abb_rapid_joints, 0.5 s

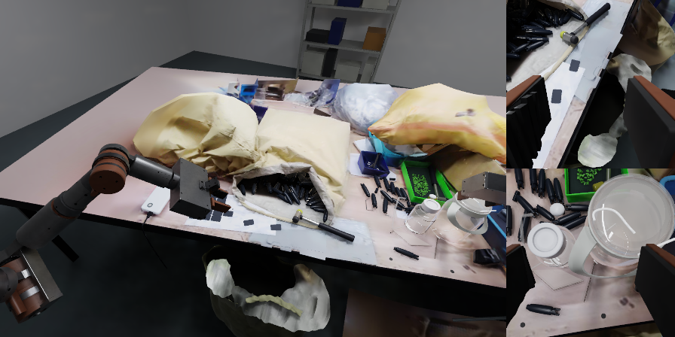R joints -88 53 144 -118 37 114 3, 604 -654 231, 50 -16 -85, -33 -94 -2, 62. L joints -120 -77 131 -114 -44 76 9, 582 69 244, 15 -73 -66, -98 -20 0, 41. Torso joints 465. Base. Camera 152 -2 751, 74 -2 -67, -1 -100 1
T_ROB_R: MoveAbsJ [-88.1,53.0,144.1,-118.2,36.9,114.2,3.0], vmax, fine, tool0;
T_ROB_R: g_MoveTo 61.7;
T_ROB_L: MoveAbsJ [-119.6,-77.5,130.9,-114.5,-43.7,76.1,8.8], vmax, fine, tool0;
T_ROB_L: g_MoveTo 41.2;
Set_torso [465.1];
Set_base [0.0,0.0,0.0];

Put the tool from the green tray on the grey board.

T_ROB_R: g_MoveTo 60.0;
T_ROB_L: g_MoveTo 40.3;
Set_base [25.8,-1.2,1.1];
